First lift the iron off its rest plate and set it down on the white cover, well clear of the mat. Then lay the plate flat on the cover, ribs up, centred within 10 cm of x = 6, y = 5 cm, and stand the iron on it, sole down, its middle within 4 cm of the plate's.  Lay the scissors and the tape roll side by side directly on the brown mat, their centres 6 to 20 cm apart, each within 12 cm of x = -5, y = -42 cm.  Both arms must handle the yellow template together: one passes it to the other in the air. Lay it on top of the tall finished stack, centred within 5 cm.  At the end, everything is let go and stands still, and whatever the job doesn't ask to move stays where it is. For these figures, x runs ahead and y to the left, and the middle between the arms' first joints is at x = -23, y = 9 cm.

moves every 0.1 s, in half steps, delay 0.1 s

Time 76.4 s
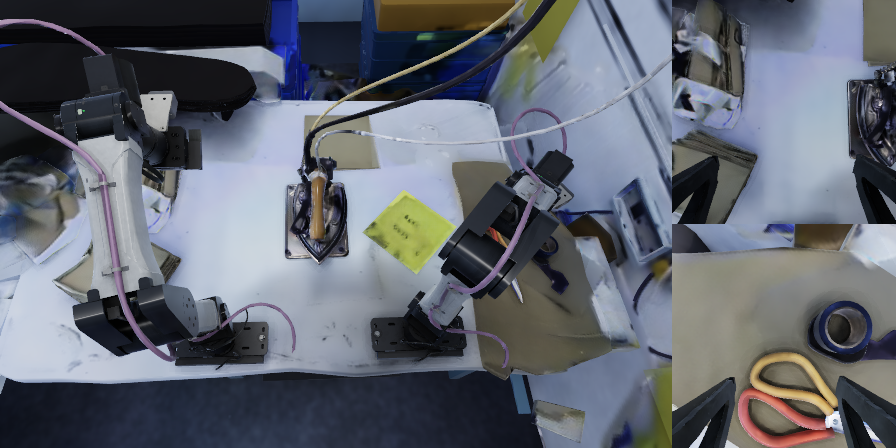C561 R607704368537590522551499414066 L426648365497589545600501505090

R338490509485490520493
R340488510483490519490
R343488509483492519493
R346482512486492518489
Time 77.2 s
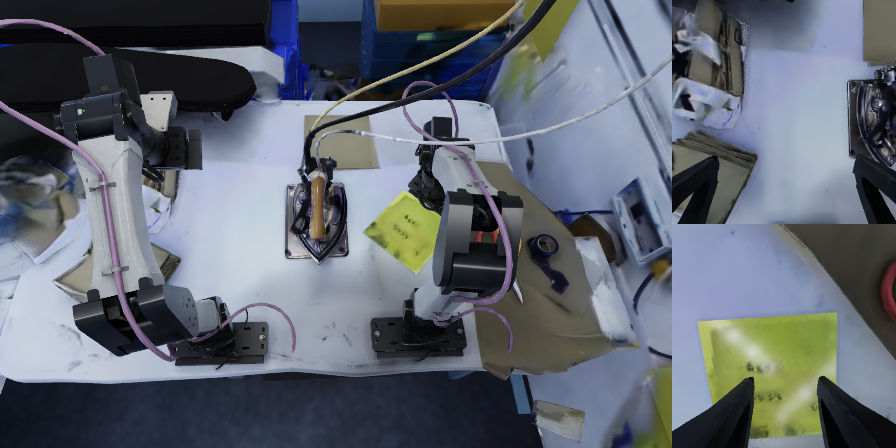C561 R554702378517597516572498430041 L426648365497589545600501505090

R377488510486498518495
R410488502488502514495
R437488496489502511500
R467490491491504507500
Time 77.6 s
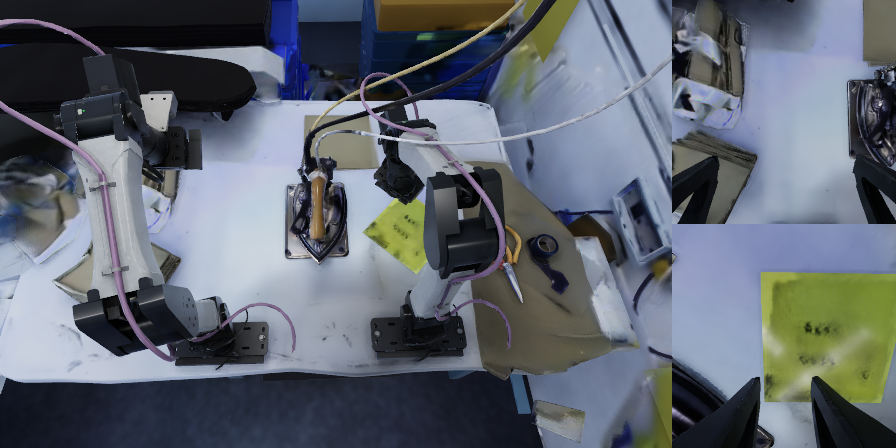C561 R537701381510599512576500435034 L426648365497589545600501505090

R485490489494506504500
R491490490494504504500
R492490492497504503500
R492490492
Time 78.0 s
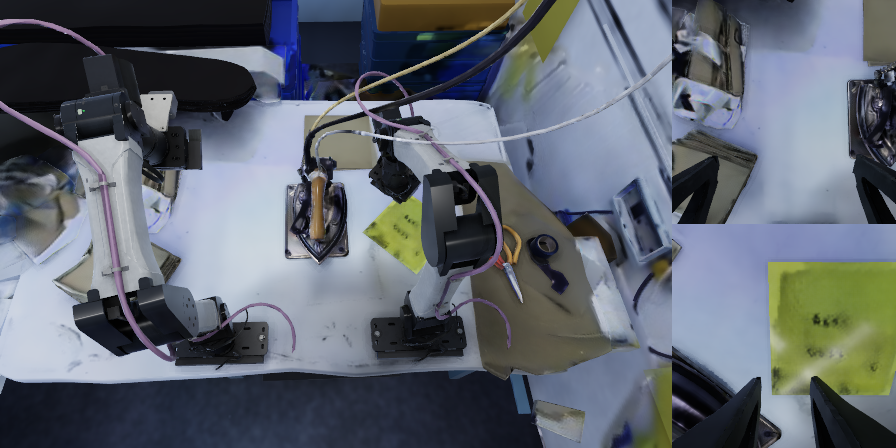C561 R534701381509599510575500434033 L426648365497589545600501505090

R492490494
R493490495
R495492496
R497496497
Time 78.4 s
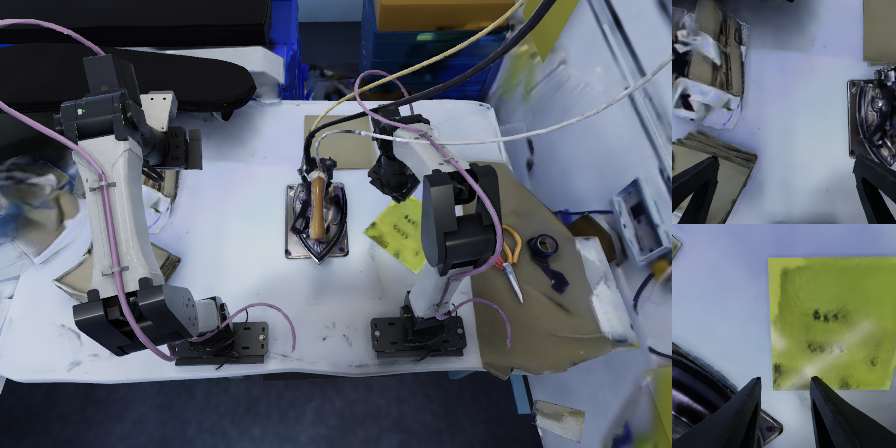C561 R533701381508599509575500433033 L426648365497589545600501505090

hold
hold
hold
hold
